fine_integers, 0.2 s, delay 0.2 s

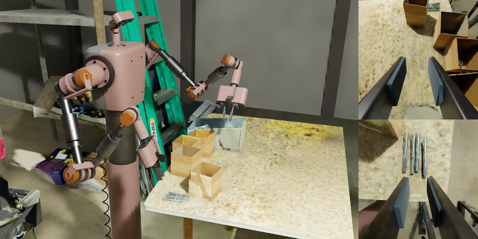R 392 -388 102, 37 4 -93, 14 -99 1, 21. L 566 50 233, -2 -64 -77, -100 3 0, 27. Camera 948 -1676 862, -32 88 -34, 94 34 0
39180,-38780,10187,-30627,-2169,-5889,2108,56555,4982,23310,17838,-18428,6425,2740

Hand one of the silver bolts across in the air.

39514,-38668,9559,-30531,-1990,-6228,2036,56491,4780,23533,17811,-18338,6446,2771
